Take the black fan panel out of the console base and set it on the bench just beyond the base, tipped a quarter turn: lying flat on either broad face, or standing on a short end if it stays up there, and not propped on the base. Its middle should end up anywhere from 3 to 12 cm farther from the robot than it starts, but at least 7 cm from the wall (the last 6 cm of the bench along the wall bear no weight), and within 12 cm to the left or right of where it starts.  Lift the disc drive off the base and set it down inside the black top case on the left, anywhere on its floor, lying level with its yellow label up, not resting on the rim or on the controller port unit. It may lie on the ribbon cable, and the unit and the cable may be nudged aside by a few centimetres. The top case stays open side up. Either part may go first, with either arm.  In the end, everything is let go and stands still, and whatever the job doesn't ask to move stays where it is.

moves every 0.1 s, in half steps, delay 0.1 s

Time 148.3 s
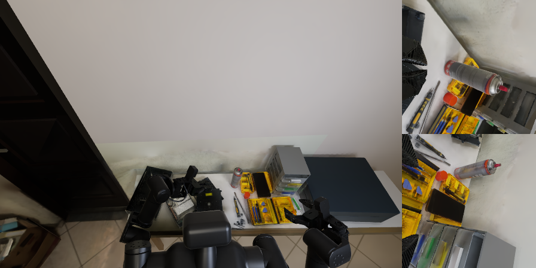C548 R611740348466558574591501541095e602751251 L519761379577554534554474420008e426756309

L469472450484476470507e527546416
L467476452484476472511e517538413
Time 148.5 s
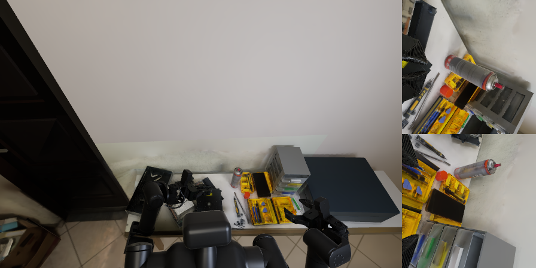C548 R611740348466558574591501541095e602751251 L516758373580547537556464426013e430762300

L464484456482476474508
L470486454482476472511
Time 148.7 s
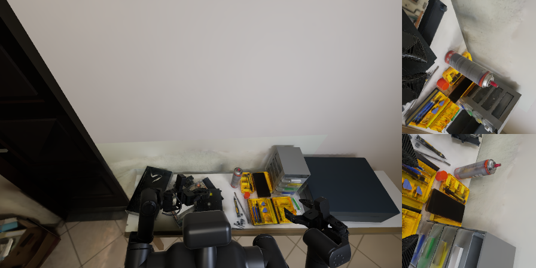C548 R611740348466558574591501541095e602751251 L513755368581542541557454432019e432766291

L470492456482476472508e483514383
L472496453482476472509e469502373
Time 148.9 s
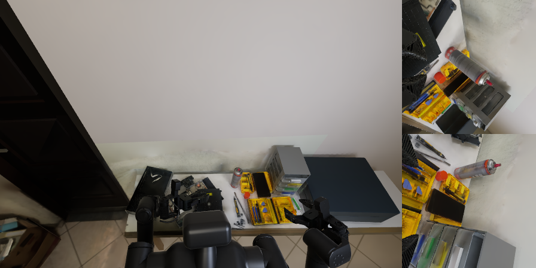C548 R611740348466558574591501541095e602751251 L511753363582535545557444440024e434769281

L473506449481478476506
L477508449480478474507
